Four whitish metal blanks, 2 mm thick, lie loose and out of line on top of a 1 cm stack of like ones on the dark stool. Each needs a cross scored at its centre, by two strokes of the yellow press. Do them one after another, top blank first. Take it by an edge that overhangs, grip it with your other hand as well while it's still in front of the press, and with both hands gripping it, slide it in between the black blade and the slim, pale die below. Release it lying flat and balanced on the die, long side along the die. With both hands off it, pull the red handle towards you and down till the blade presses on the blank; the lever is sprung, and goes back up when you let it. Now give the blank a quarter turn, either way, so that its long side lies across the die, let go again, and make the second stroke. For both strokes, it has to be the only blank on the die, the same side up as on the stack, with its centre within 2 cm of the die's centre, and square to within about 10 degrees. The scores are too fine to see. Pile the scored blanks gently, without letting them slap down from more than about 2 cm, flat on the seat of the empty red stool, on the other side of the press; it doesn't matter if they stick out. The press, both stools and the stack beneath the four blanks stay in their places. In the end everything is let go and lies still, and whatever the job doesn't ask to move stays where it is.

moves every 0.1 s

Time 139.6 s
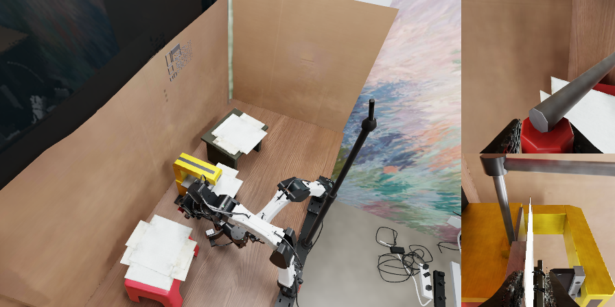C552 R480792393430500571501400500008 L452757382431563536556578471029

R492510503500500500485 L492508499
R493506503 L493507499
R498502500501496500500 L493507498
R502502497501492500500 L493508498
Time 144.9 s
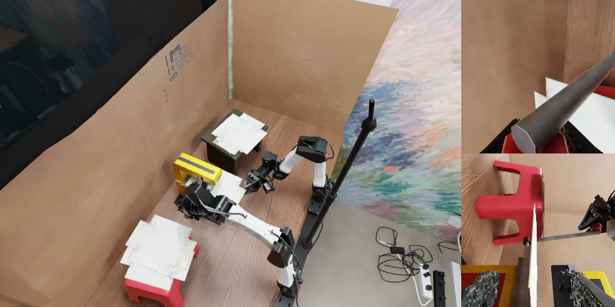C552 R519793420432499426501400500053 L451761382433565535558576471029

R518501518500503500500 L524504487502500504500
R521502519500504499500 L537500481503500505500
R517503513500503499500 L533495483502500505500
R511503509500507500500 L531497484503500506500
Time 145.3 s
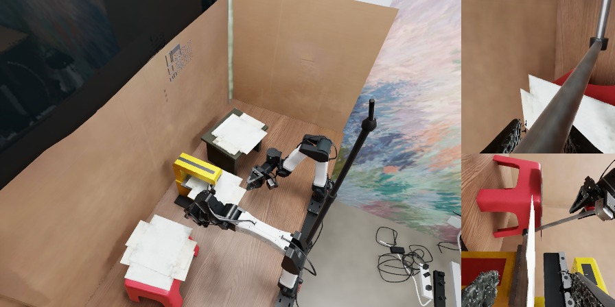C552 R523793425430499429501400500053 L459765377431562537556578472029

R506505507500512499500 L531503484503500507500
R503505508499515499500 L535508483502500506500
R500503507499519499500 L534511483502500505500
R499504504499522498500 L533514484502500506500
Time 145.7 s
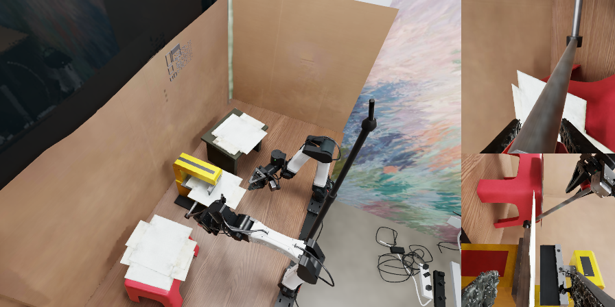C552 R525793425423499436502400499053 L469771372428558539552582475029

R499503502499522499500 L530513485502500506500
R498503505499522499500 L528516486502499506500
R498506506498522498500 L526519487502499506500
R499505506498523498500 L528524486502499506500
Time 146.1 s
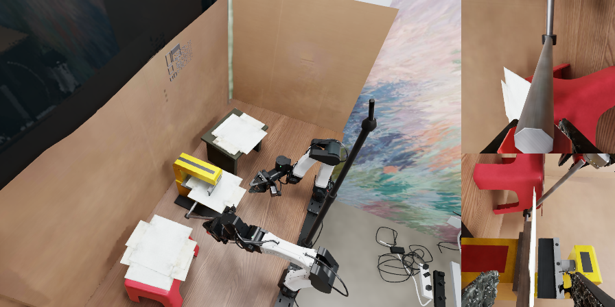C552 R526793422414499449502400498053 L478780367425553540548585477029

R499504508498519499500 L521515491501499505500
R500504511497520499500 L518517492501499505500
R501505511497521498500 L516521493502499506500
R503505509497521498500 L519527492501500505500
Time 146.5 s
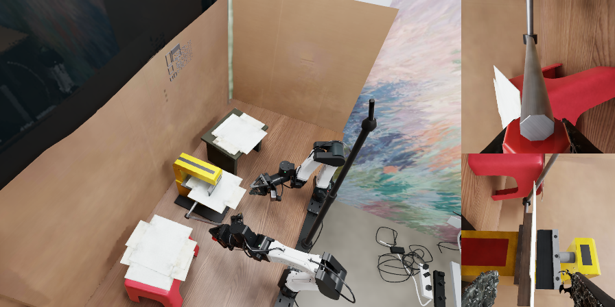C552 R526793420408499461502400498053 L483788364423548541544588479029

R503504512497523499500 L517530493501500504500
R504508514497524498500 L514530494501500504500
R504507516497520498500 L510521496
R503504517498516499500 L509521497
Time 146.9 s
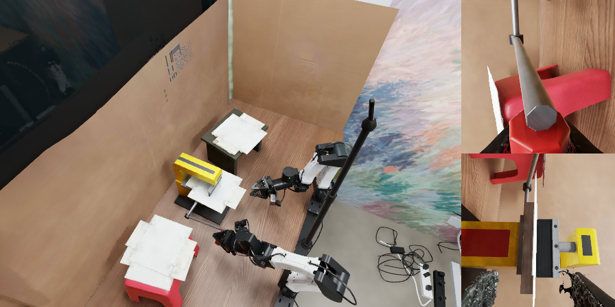C552 R527794419404499473501400498053 L486795363420542543539591482029

R503503515498512499500 L511530496498499498500
R504504510498509499500 L512537495497499496500
R505505508498507498500 L513542494495499494500
R505507507498507498500 L514546494494500492500
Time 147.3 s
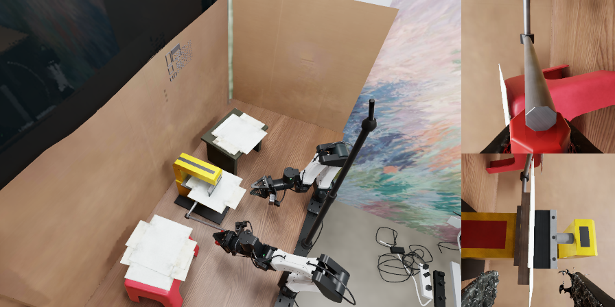C552 R527793421402498480502400498053 L486794363417533545530594487029

R505507507498506498500 L514545494493500490500
R504508507498505498500 L515547493493500489500
R504507507498504498500 L516549493492500488500
R504507507498504498500 L516552493492500488500
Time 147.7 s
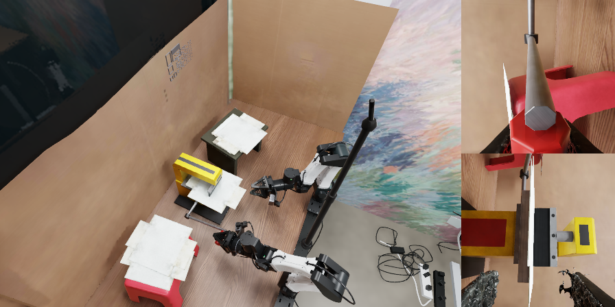C552 R527793421402498482502400498053 L486794363416530545528595489029

R504507506498504498500 L516553493492500488500
R503505505498503499500 L517556492492500487500
R501503503 L517558492491500486500
R500504502 L518558492490500485500
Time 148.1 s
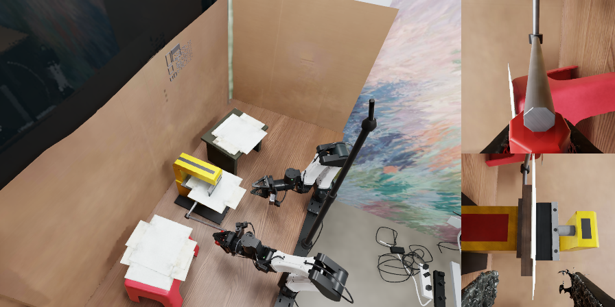C552 R528794422401498485502400500053 L485794363415526546524597490029

R500504501 L518558492490500484500
L518558492490499483500
L518558492490499483500
L518557492490500483500
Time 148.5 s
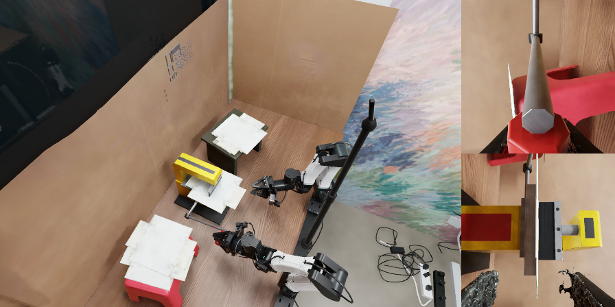C552 R528794422401499485501400500053 L485794363415526545524597490029

L518557492491500483500
L518557492491500483500
L518557492491500483500
L516548493491500483500
L515540494490500483500
L512525495491500484500
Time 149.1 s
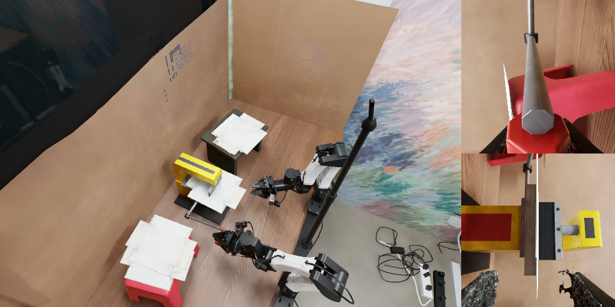C552 R528794422401499485501400500053 L485794363415530544527595488029

L509511497492500486500
L507508498494500488500
L503496500496500492500
L500483501498500494500
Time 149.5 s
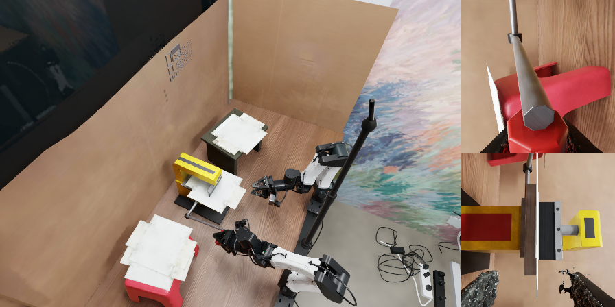C552 R528794422401499485501400500053 L486795362421545541540589480029

L494472504499500496500
L489462508500500498500
R495500498 L481452513502501499500
R489500497 L477448515502501500500
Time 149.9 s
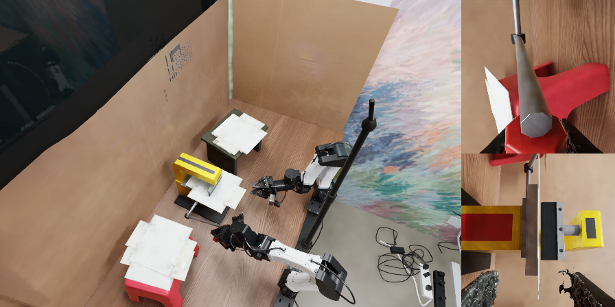C552 R527796422401500485500400500053 L483787364425553539547585475029

R485498497 L477451514502500500500
R478491495 L475455514502500499500
R474488494500500503500 L472457514501500499500
R475490495 L474461513502500499500
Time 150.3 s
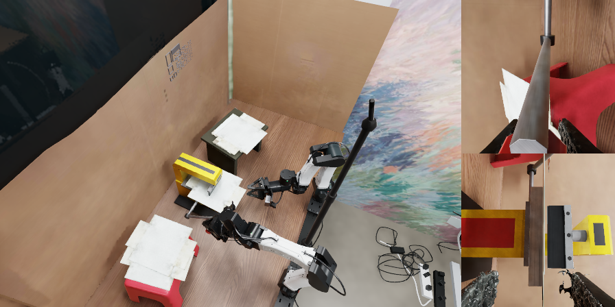C552 R522796421401501484499400500053 L475776369427557538550582473029

R477492496 L473463514502500499500
R479495496 L471463514501500499500
R484495497 L477470511
R490494498 L476472512502500500500
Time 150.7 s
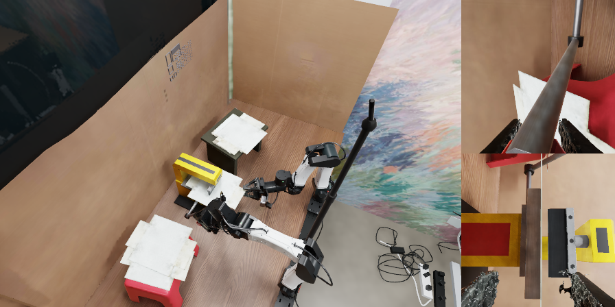C552 R517796420401500484500400500053 L467769373429560537553580472029

R493495498 L473472513501500498500
R494494498 L470471515501500499500
R494494498500501501480 L472475514501500500500
R494494499500501501480 L475479512501500500500
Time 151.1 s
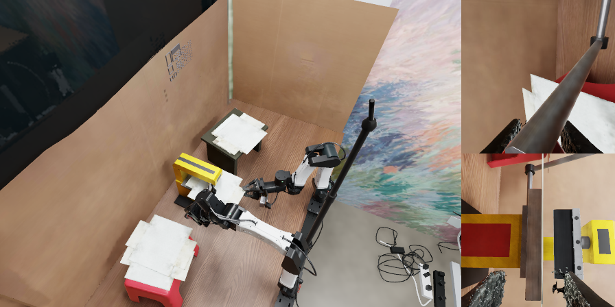C552 R517795420401501485499400500038 L458764378432564536556577471029

R495494499500500502491 L477481511501500500500
R497496500 L484484507
R499498500500500501466 L487486506502500500500
R500499500500500500466 L489487505
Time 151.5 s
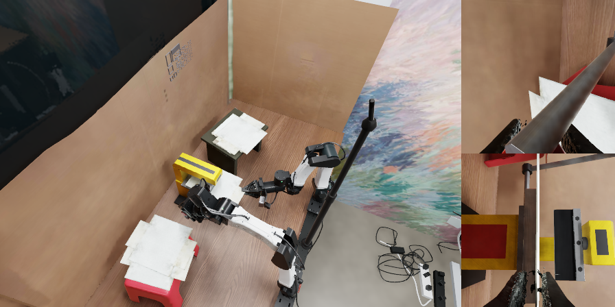C552 R516795420401500485500400500010 L453762381433565535558576470029

R500498500500500500490 L489487505
R501497500 L493488503
R501494500501500500500 L497490501
R502492500 L498490500
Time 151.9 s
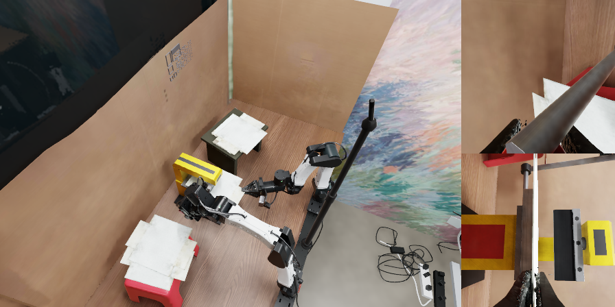C552 R516794420401500485500400500002 L451761382433565535558576470029

R503489500 L499490500
R503487500501500502499 L499490500
R503489500 L498490500
R502490500501500503499 L499491500
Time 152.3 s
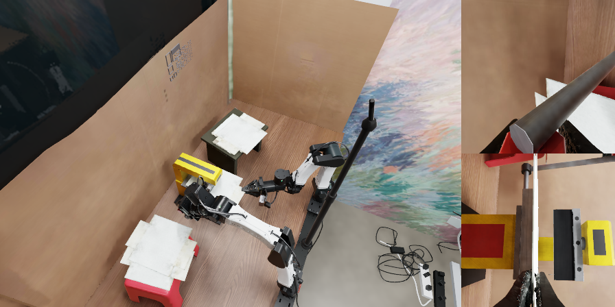C552 R516793420401502485498400500002 L451760382433565536558576471029

R502490500501500503499 L499495500
R502490500501500503499 L499496500
R502490500501500503499 L499497500
R502490500501500503499 L499498500
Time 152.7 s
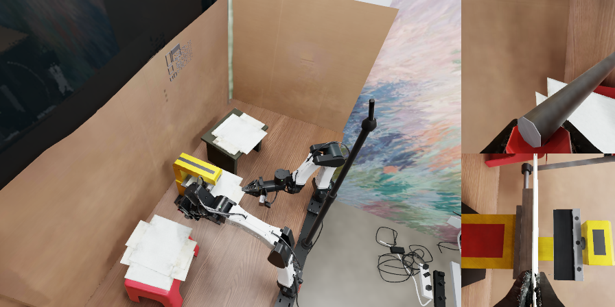C552 R516793420401502485498400500002 L451759382433564536558577472029

R502490500501500503499
R502491500501500503499
R501492500501500503499
R501493500501500503499
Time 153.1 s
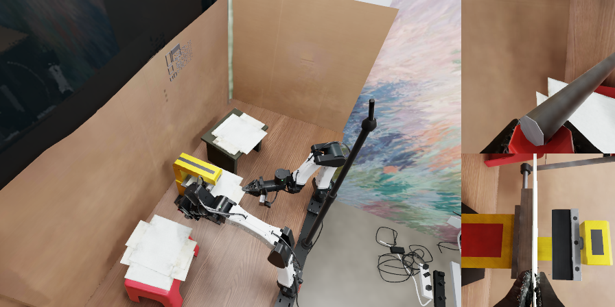C552 R516792420401502485498400500002 L451759382433564536558577472029

R501494500
R501494500
R501495500
R500497500
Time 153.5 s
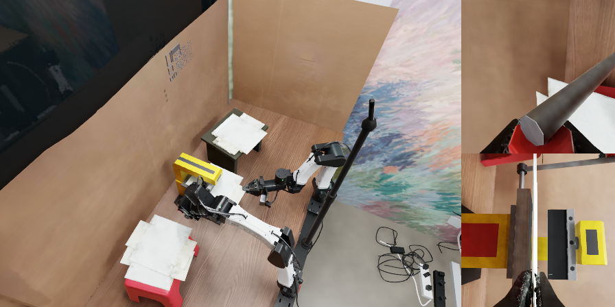C552 R516791420401500485500400499002 L451759382433564536558577472029

hold
hold
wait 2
R507502495
R515503491
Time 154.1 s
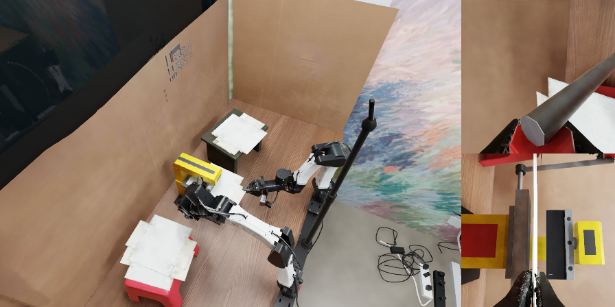C552 R518791419401500485500400499002 L451759382432564537558577472029

R524502483
R529499479499499501499
R525497482
R524499482499500500499
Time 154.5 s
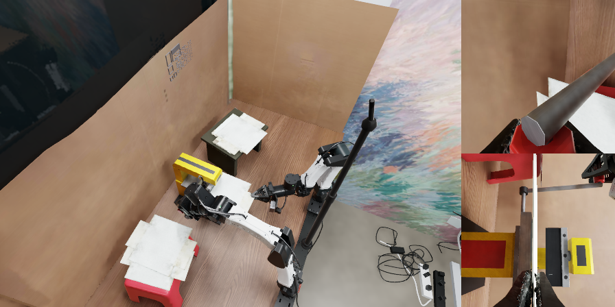C552 R527791410402499480502400499002 L451759382432564537557577472029

R525500480499501499499
R526502478499500499499
R524502477499500499499
R522502476499500498499
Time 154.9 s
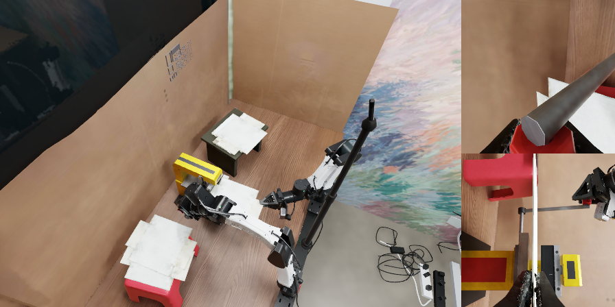C552 R537790399403498475503400499002 L451759382432564537557577472029

R521501475500500498499
R513501486
R507500484500500498499
R504499478500499497499
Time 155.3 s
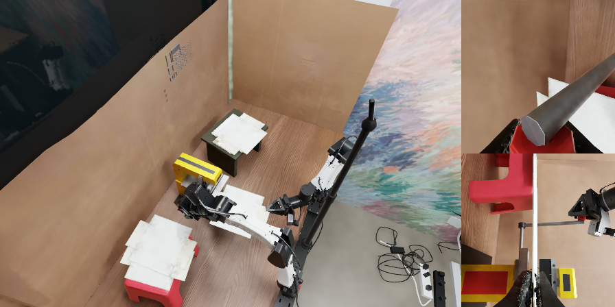C552 R543790391404499471502400499002 L451759382432564537557577472029

R505495466500495498499
R501488469498495500499
R490483468497497501499
R482485467499498499499
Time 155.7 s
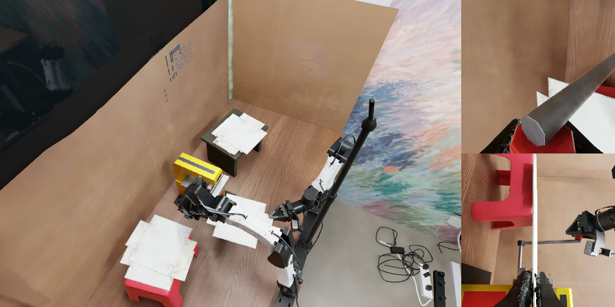C552 R544787381407499464502400499002 L451759382432564537557577472029

R478486462499497499499
R484488472
R480488472499497499499
R475488470499497499499
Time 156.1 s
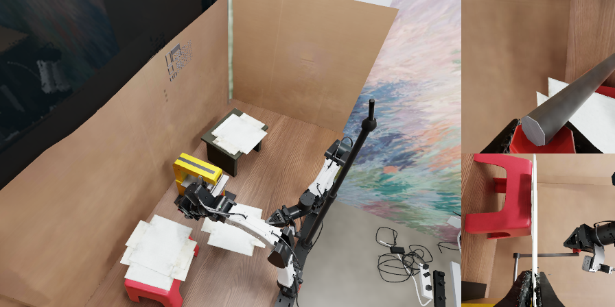C552 R538784372407499463502400498002 L451759382432564537557577472029

R469485464499496499499
R477489473498496500499
R474490474499496499499
R468491475
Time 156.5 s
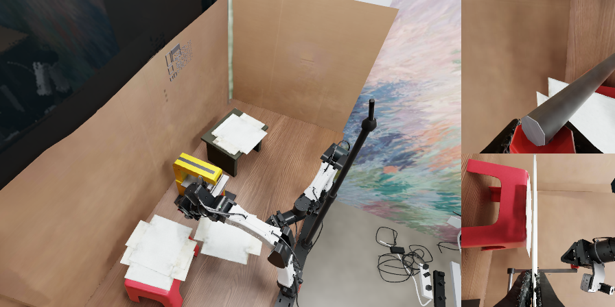C552 R531781364408499460501400498002 L451759382432564537557577472029

R461488471
R472490478498498500499
R471492478
R466494478
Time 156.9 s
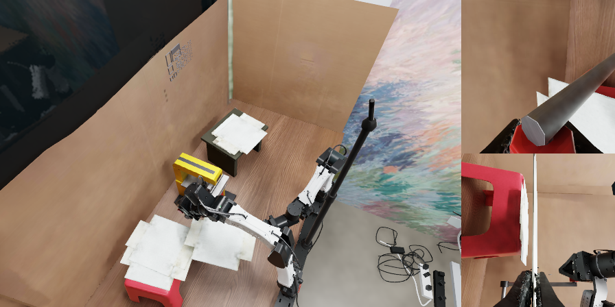C552 R522778357408499460502400499002 L451759382432564537557577472029

R458492475
R469494482
R469494482499499500499
R464495481499500500499
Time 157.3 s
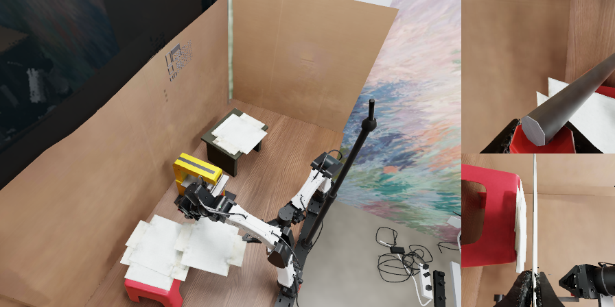C552 R513776352408499461502400499002 L451759382432564537557577472029

R455496478499501499499
R467498485
R466498486499501500499
R462497484499501500499
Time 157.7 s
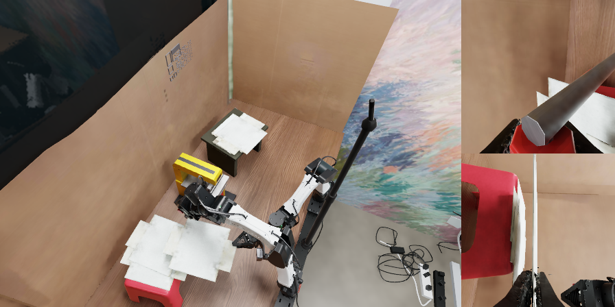C552 R504776348407499463501400498002 L451759382432564537557577472029

R453498482499502500499
R466499489
R466501490499502500499
R461500488499502500499
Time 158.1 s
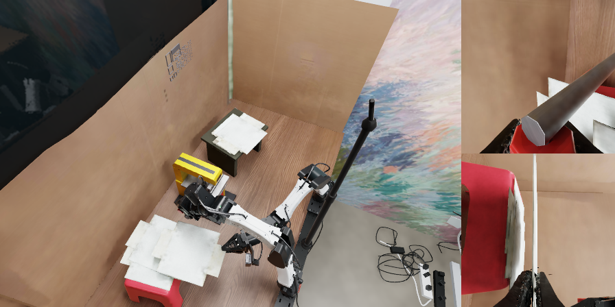C552 R492776343406499465501400499002 L451759382432564537557577472029

R453501485499503500499
R465502492
R465505493499503500499
R461505491499503500499
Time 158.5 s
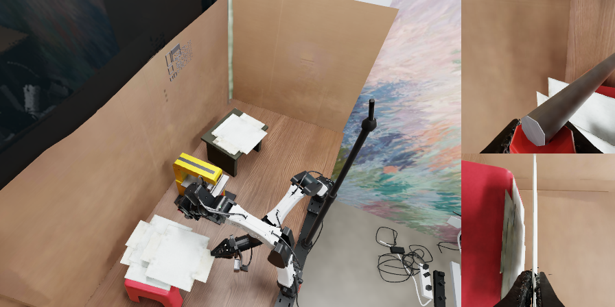C552 R481777338405499467501400499002 L451759382432564537557577472029

R457505490499504500499
R467506496499504500499
R474510500499504500499
R478512501499503500499
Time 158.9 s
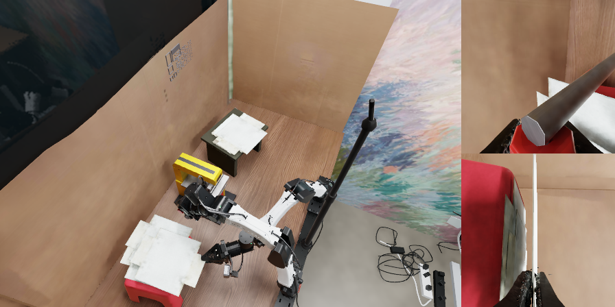C552 R473780335405499470501400499002 L451759382432564537557577472029

R479513500
R480514501
R484509502
R487507503
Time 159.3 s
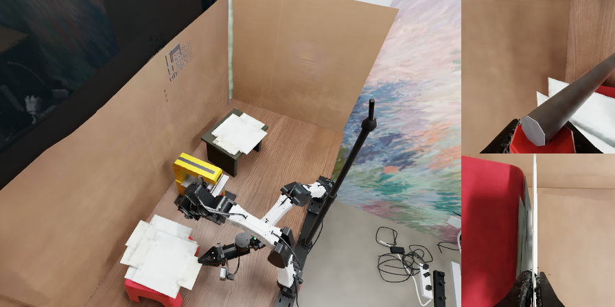C552 R470785334404500471501400499002 L451759382432564537557577472029

R490505503
R490506503499502500499
R490508503
R490509503
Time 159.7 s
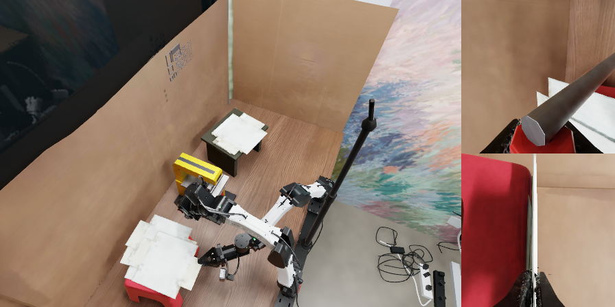C552 R469787334404501471500400498002 L451759382432564537557577472029

R491508503498501500499
R491506503
R491505503
R491505503
R491505503
R491505503
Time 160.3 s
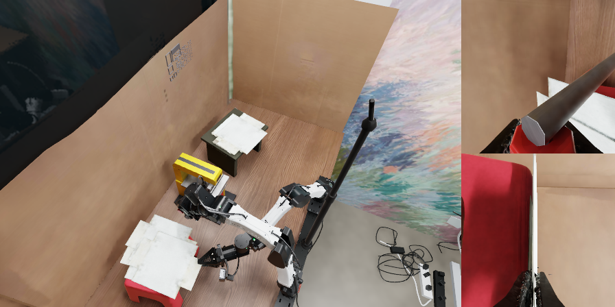C552 R469787334404500471501400499002 L451759382432564537557577472029

R491505503
R493505503
R495504503
R497503502
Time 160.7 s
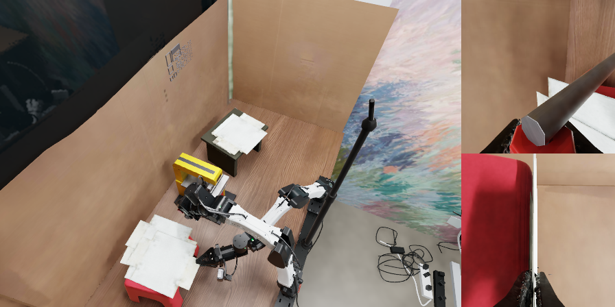C552 R468788335404499472501400500002 L451759382432564537557577472029

R499503501
R500503500
R500503500
R500503500
R500503500
R500503500
R500502500
R500503500
R500502500
R500502500
R500502500
R500502500
R500502500
R500503500
R500502500
R500502500
R500502500500500499540
R499502500500500499540
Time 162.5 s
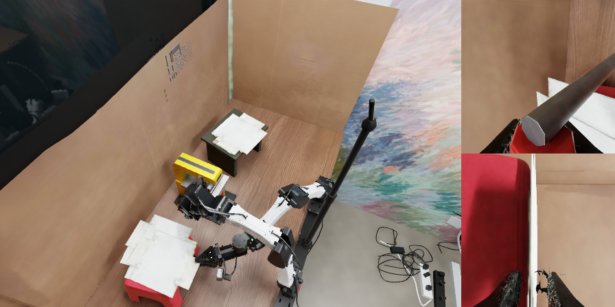C552 R467787335404499472501400501029 L451759382432564537557577472029

R500503500500500499540
R502506498501500499540
R511502501501500499533
R520497504501500499514
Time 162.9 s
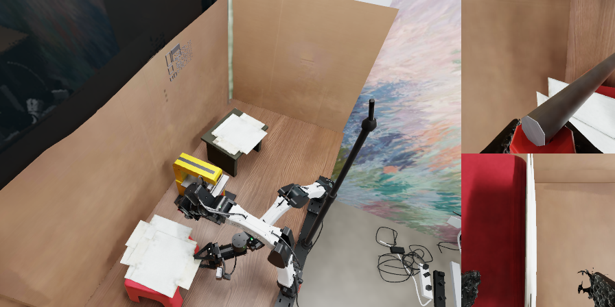C552 R467789336404500473500400500082 L451759382432564537557577472029

R529493515
R536476521
R536464520498501503500
R533466525498501503500
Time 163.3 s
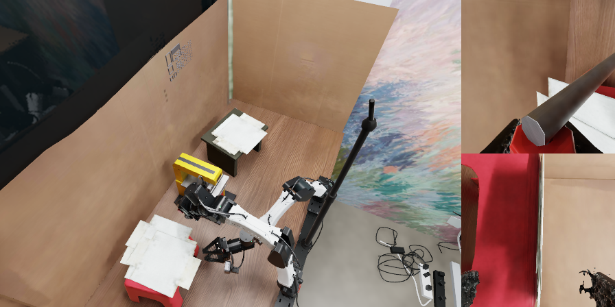C552 R476787343404502473498400499083 L451759382432564537557577472029

R531476530498501502500
R529486536
R520490526
R517489529
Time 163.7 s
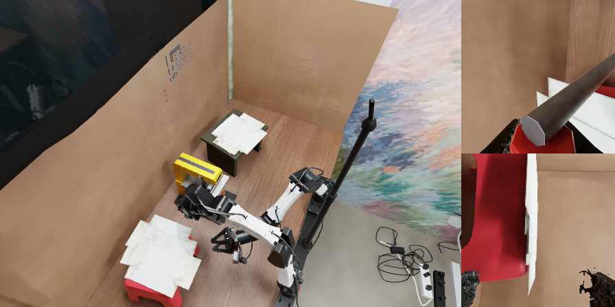C552 R483785352403502474498400499083 L451759382432564537557577472029

R519488534499501501500
R522488540
R517486528
R517487528499500502500
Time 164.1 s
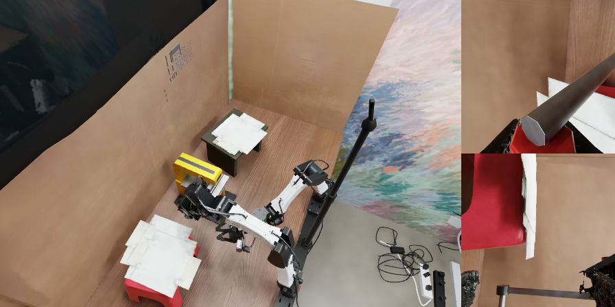C552 R488783363403502477498400499083 L451759382432564537557577472029

R519491531
R522493537500500501500
R516490528
R517490527
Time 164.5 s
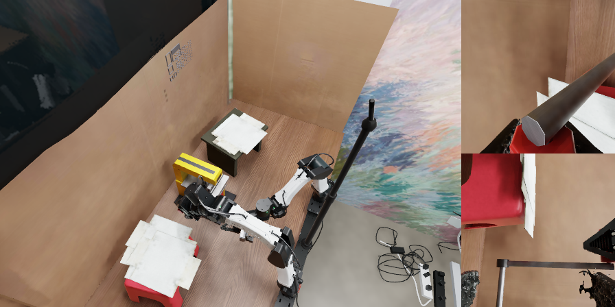C552 R492782374402503480498400499083 L451759382432564537557577472029

R519493530500499501500
R522494538500500501500
R517492527
R518493526500499501500
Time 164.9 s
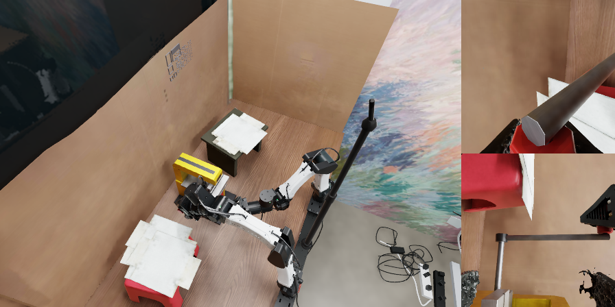C552 R496781385402502482498400500083 L451759382432564537557577472029

R520497529500499501500
R523497536500500501500
R518496525
R518496524500499501500
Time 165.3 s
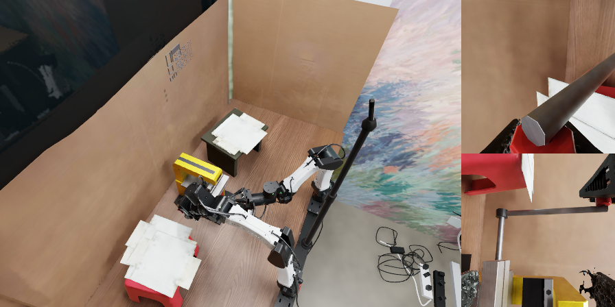C552 R500781396401503485497400500083 L451759382432564537557577472029

R520498528500500501500
R523499536
R519498524500500501500
R519498522500499501500
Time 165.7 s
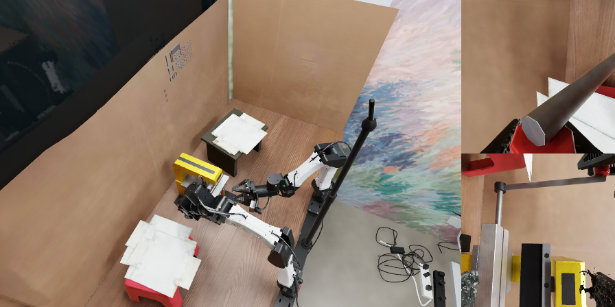C552 R505780408401502488498400500083 L451759382432564537557577472029

R521501526501500500500
R524502535501501500500
R519502523
R519504521501499500500
